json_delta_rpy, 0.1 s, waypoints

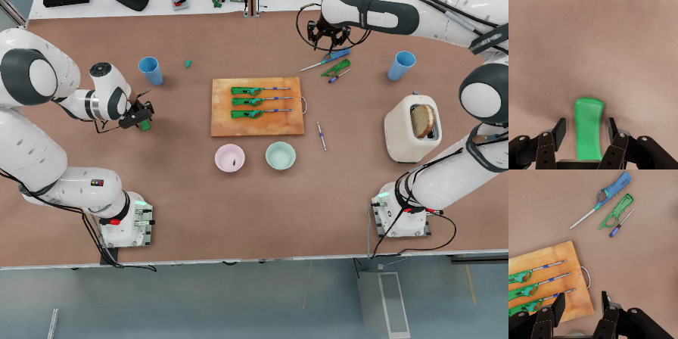R 496 -236 296, 0 0 -100, -27 -96 0, 51. L 387 498 13, 0 -1 -100, -46 89 -1, 59. Camera -230 25 1098, 33 0 -94, -4 -100 -1

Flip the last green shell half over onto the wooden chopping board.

{"right": {"position": {"x": 0.3, "y": 3.3, "z": 1.0}, "rotation": {"roll": 2.4, "pitch": 0.0, "yaw": 0.4}}, "left": {"position": {"x": 1.2, "y": -0.1, "z": 0.4}, "rotation": {"roll": 0.3, "pitch": 0.1, "yaw": -0.7}, "grip": 0.46}}
